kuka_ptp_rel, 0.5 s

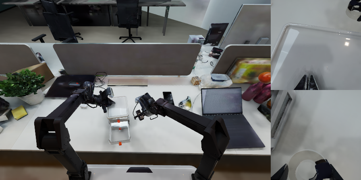R joints 43 103 82 -39 7 11, 344 -16 122, 42 25 -87, 50 -87 -1, 52. L joints -1 97 76 -43 47 59, 389 182 168, 28 -74 -61, -94 -35 -1, 0. Camera -95 22 819, 68 2 -73, 2 -100 -1

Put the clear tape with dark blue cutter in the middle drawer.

R: PTP_REL {A1 9.16, A2 -3.28, A3 -1.69, A4 -4.54, A5 7.83, A6 14.49}
R: GRIP(47.4)
